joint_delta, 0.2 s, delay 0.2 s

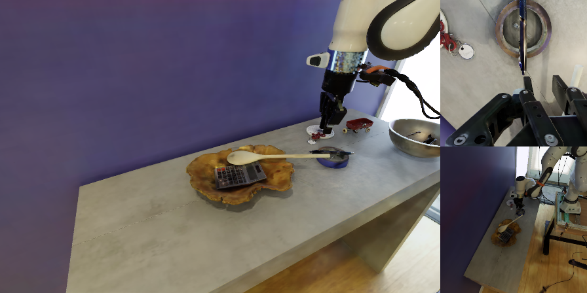R joints 14 15 8 -133 -5 150 -29, 490 197 130, 2 -1 -100, -82 57 -2, 30. Camera 146 739 442, 74 -39 -54, -49 -87 -4

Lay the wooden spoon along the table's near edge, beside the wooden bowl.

R547564504601498454581499
